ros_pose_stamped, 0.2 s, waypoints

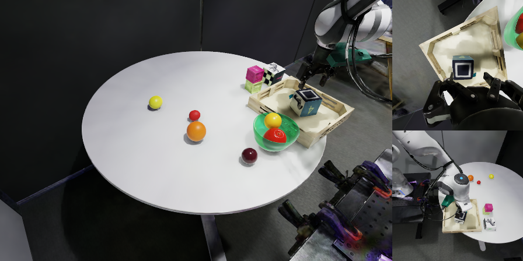R 509 -287 122, 1 0 -100, 41 91 1, 88. Camera 215 512 603, 55 -45 -70, -62 -78 1
pose: {position: {x: 0.5086, y: -0.2870, z: 0.1224}, orientation: {x: 0.209, y: 0.978, z: 0.001, w: 0.006}}
gripper: {position: 0.0882}

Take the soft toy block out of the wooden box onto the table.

pose: {position: {x: 0.5144, y: -0.2995, z: 0.1134}, orientation: {x: 0.197, y: 0.980, z: 0.001, w: 0.001}}
